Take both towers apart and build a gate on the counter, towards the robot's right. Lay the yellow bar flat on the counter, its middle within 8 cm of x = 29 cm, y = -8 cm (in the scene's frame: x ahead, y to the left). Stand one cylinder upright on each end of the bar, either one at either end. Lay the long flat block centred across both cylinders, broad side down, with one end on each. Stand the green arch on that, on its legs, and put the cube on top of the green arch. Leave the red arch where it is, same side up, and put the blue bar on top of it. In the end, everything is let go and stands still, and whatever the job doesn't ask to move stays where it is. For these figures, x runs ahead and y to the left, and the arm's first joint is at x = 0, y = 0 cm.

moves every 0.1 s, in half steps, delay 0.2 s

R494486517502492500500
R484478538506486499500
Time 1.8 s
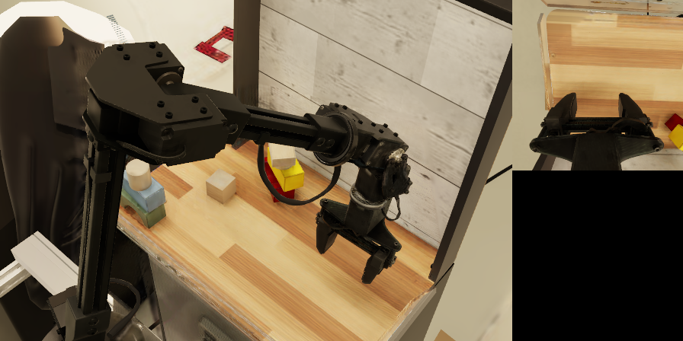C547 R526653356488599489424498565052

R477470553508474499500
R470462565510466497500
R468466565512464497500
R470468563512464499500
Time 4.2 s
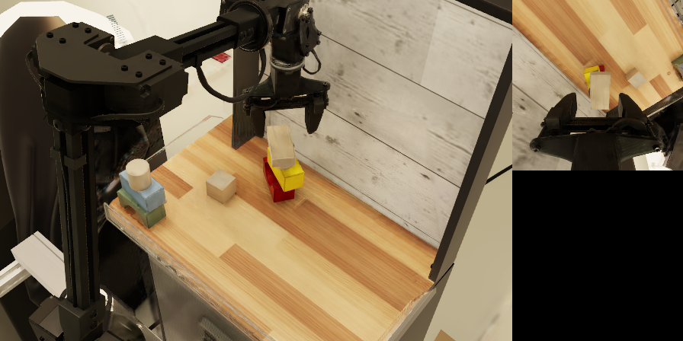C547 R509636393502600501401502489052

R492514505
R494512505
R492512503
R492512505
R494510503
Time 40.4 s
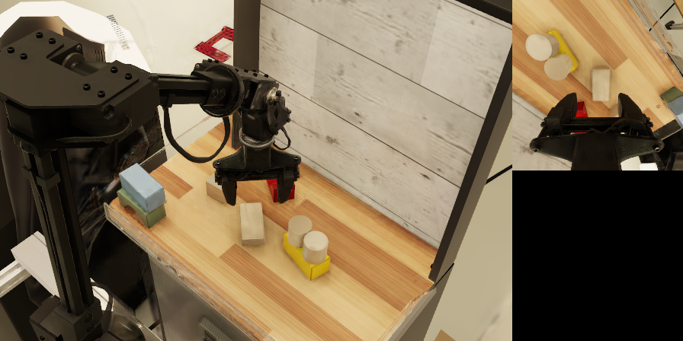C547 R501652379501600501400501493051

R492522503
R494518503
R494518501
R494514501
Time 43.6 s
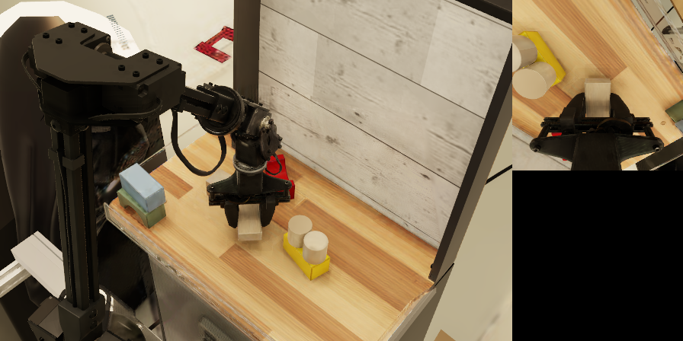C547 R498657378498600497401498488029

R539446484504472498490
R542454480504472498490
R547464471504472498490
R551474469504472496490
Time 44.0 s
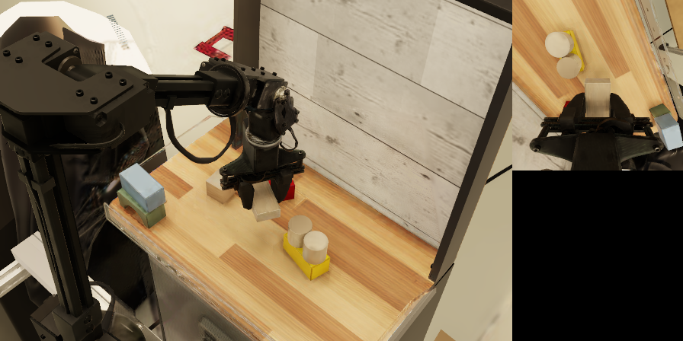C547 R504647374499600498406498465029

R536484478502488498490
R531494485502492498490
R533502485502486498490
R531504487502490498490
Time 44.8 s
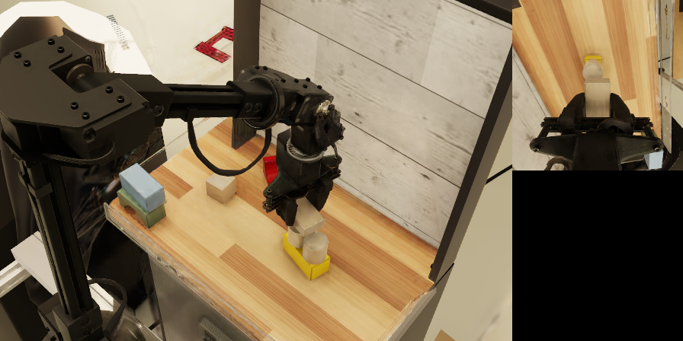C547 R514646367500600499416500446029

R509506493
R505508493
R505512493
R505514493
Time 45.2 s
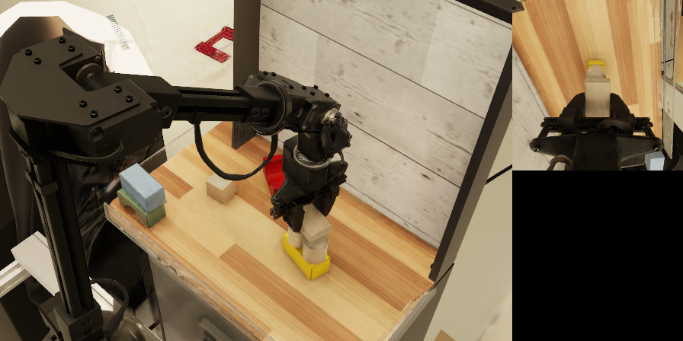C547 R515648367501600500417501444029

R506508495
R504502496
R504498496
R504500498
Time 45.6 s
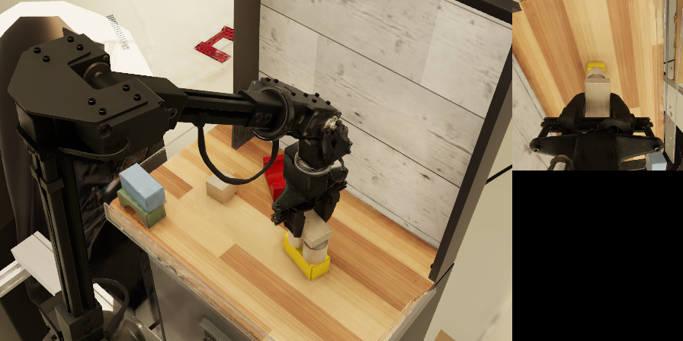C547 R516649366500600500417500444029

R504500498
R504498496
hold
hold
hold
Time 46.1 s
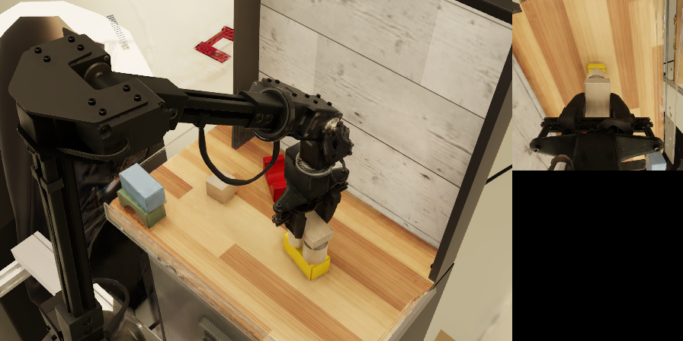C547 R516649366500600500417500444029

hold
R500510500
R502518500500498500490
R500514498498498502524
R500506498498500502524
R500502500500500500519
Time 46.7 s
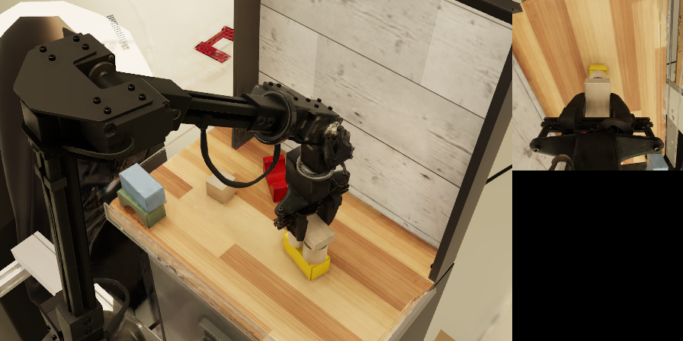C547 R516651366501600500418500443032

hold
R500480502
R502460504502500500500
R489440511
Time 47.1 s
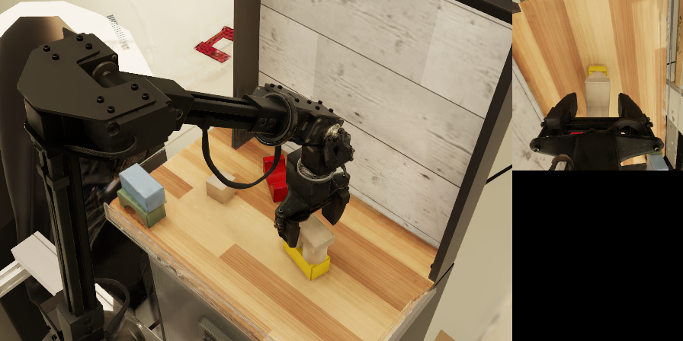C547 R516651365499600499418499443051

R478422520
R456440526504498496500
R439464530502496498500
R436478526
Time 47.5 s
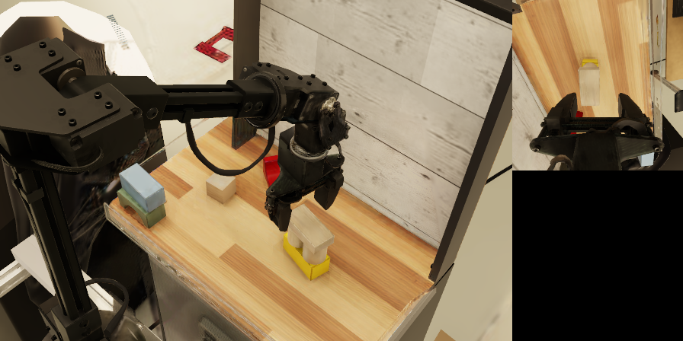C547 R512640367500600499417499444051

R432490527500492500500
R429496531502492498500
R437500528502492498500
R437506528502490498500
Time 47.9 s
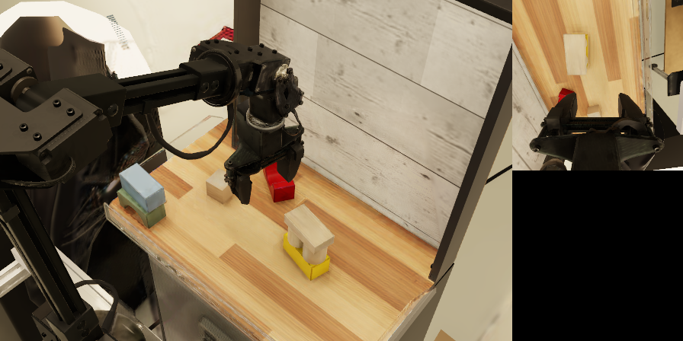C547 R499638372499600499418499442051

R433512531500492500500
R433512529498492500500
R434514527500494500500
R430518527500492498500
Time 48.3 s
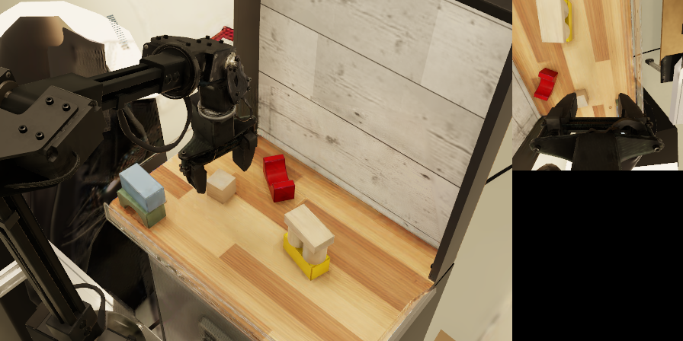C547 R487639378500600500420500440051

R442518522498492500500
R446518520498492500500
R447520517
R461516512498494500500
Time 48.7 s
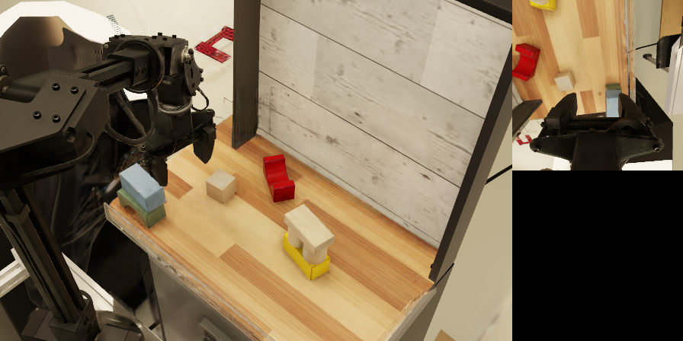C547 R476643382500600500422500437051

R469512515500494500500
R470508519504498498500
R472506519
R475508515
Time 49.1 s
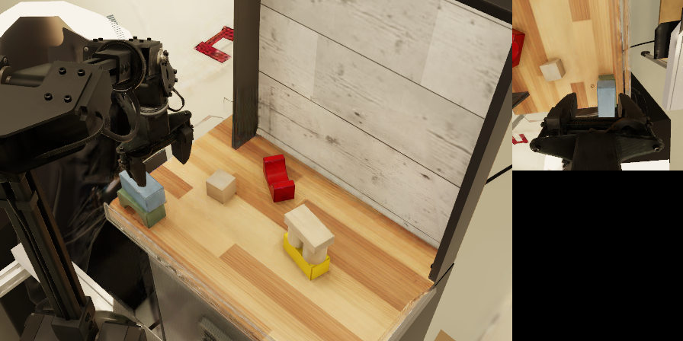C547 R470646385500600500423500436051

R481510512
R483506512
R487504509
R491504507502498500500
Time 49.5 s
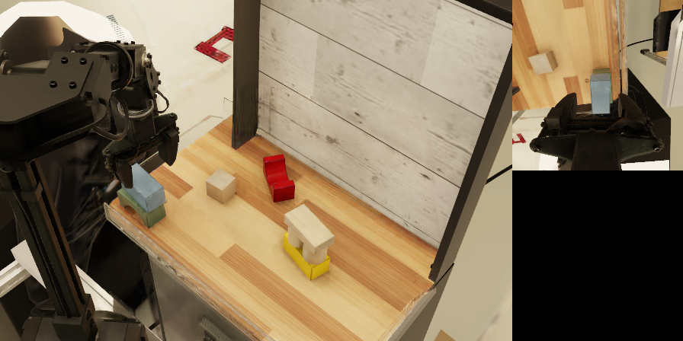C547 R466648386500600499424499435051

R490508505
R490510503500498500500
R490510501
R492506501
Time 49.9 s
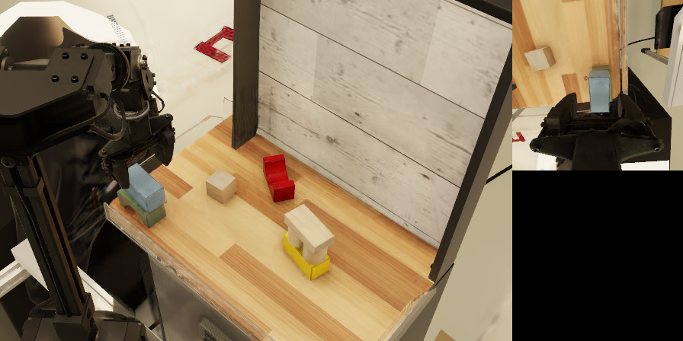C547 R465649387500600500424500434051

R494502501
R496502502
R496502500
R496502500
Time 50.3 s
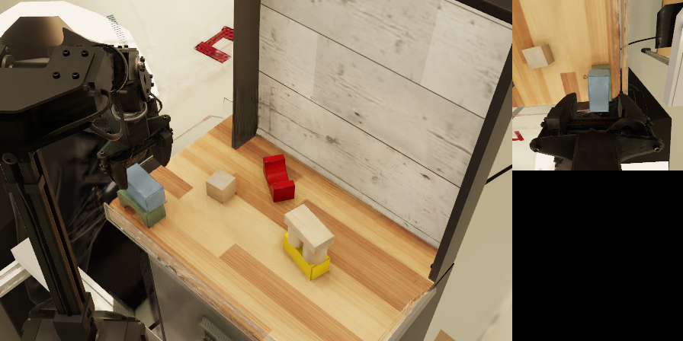C547 R465650387500600500425500434051

R496500500
hold
hold
hold
hold
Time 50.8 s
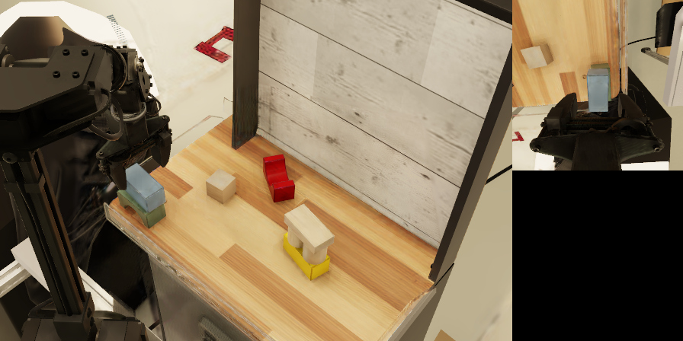C547 R464650387500600500425500434051

R498514502500502500500
R498528502
R498540496
R500544496
R502528496496502498460
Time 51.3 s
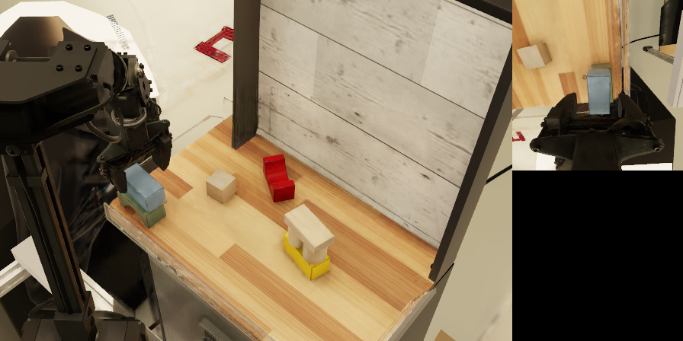C547 R464654388500600502424501435051

R502510498496502500460
R500502500498498500463
R500502500500498500472
R513486507502498500472
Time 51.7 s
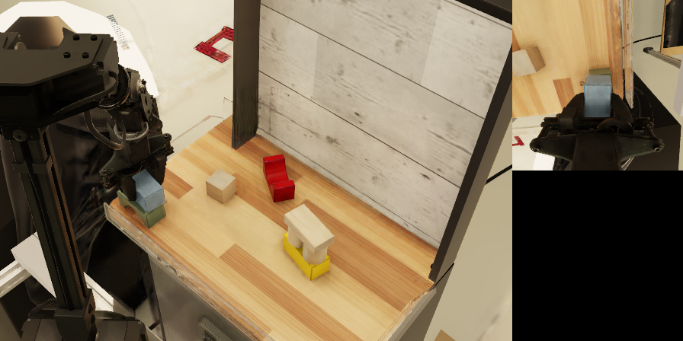C547 R464658387500600500423500436029

R527474511502500500472
R550474513500508500490
R572480519502518500490
R568484517502518500490
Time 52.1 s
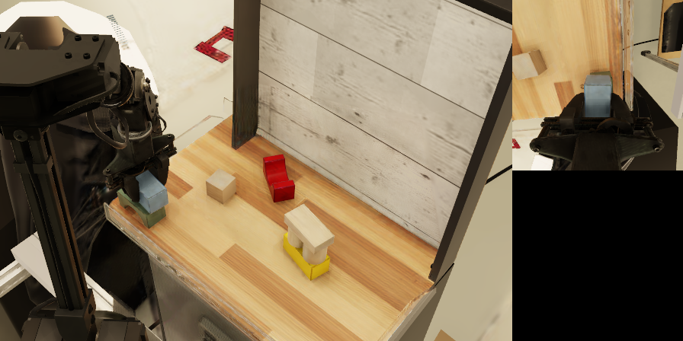C547 R468656387500600498423499436029

R568488515500520500490
R572490519500524500490
R564490516502522500490
R566494514502526500490
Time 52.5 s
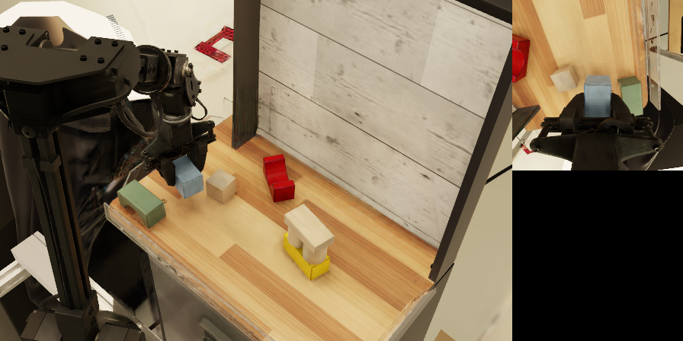C547 R480653391500600499415499448029

R572494517500532502490
R556496515500526502490
R553500511500520502490
R553500511500518502490
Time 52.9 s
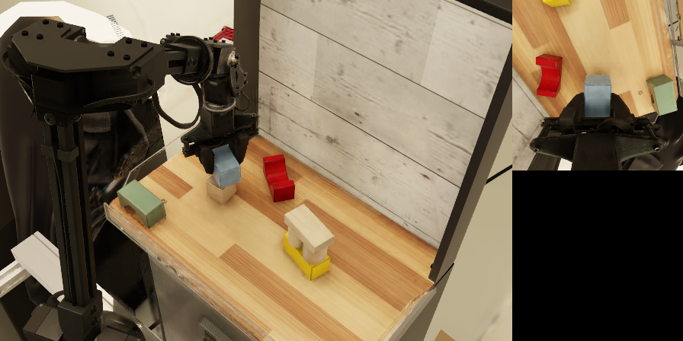C547 R492653394500600499407500462029

R543498508502516500490
R537500506502514500490
R535500509500512502490
R531500507500510502490
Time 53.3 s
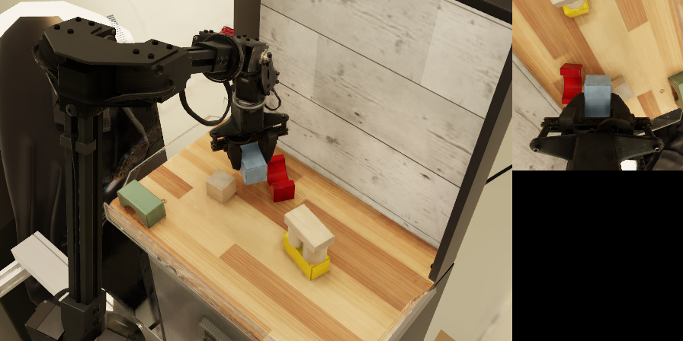C547 R499653396500600499405500470029

R526502503500508500490
R524502504502508500490
R522500504502506500490
R519498504
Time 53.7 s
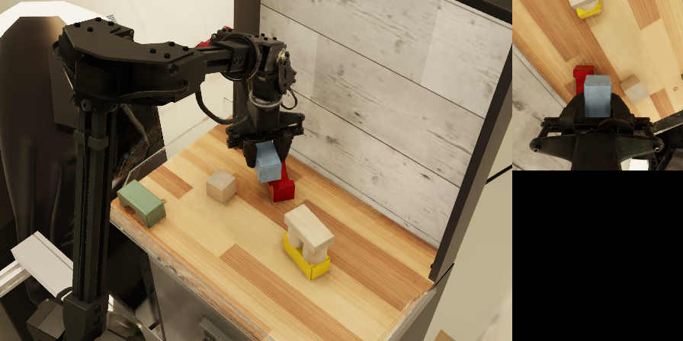C547 R504654397500600499403500475029

R517502504502504500490
R515504507
R519506506504504500490
R515502505
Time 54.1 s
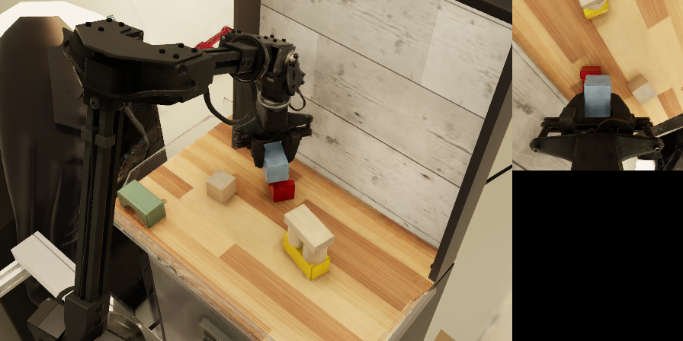C547 R506655397500600499403499476029

R510498503
R506494503
R504496504
R507496505
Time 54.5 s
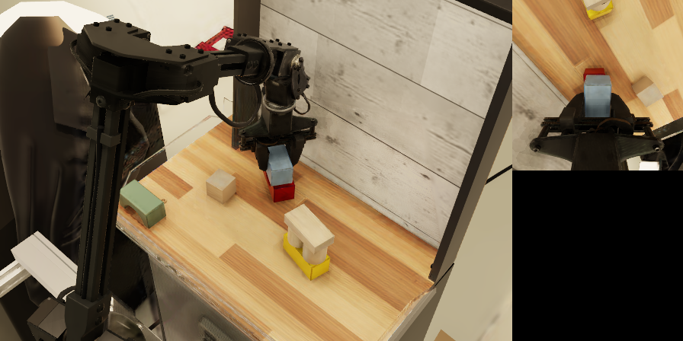C547 R507656397500600499403499477029

R506494503
R504496502
R502498502
hold
hold
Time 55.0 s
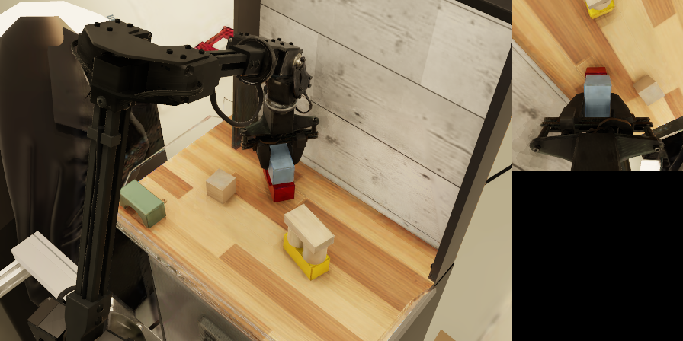C547 R508655398500600500402500478029

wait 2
R497514492496502500490
R495526488494500503490
R495522488496500502516
R497510494498502500516
R497506494496500500513
R497504494
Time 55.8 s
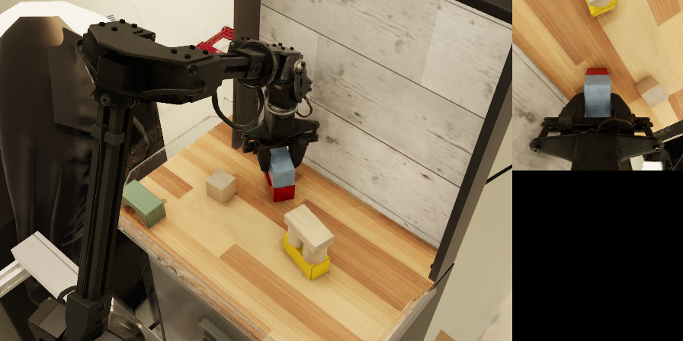C547 R508657398500600500402500479042

R498480500500500500500
R501456506502500500500
R500440504
R500426504
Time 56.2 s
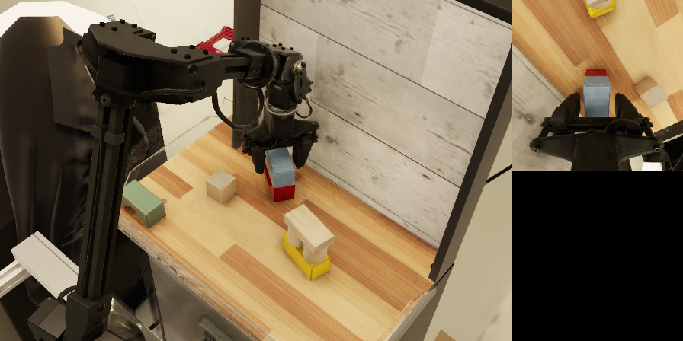C547 R508656397499600498402498479043

R477448494502496500500
R457474488500492500500
R436492484498482500500
R420504486500474500500
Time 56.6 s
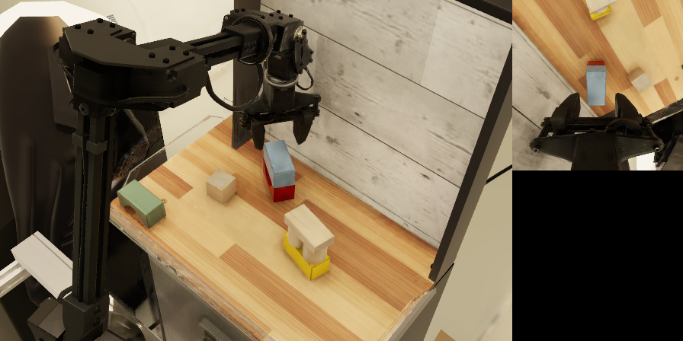C547 R506645397500600501403500477043

R431504489502476500500
R432506487500472498500
R428510483500468496500
R444508485500474498500
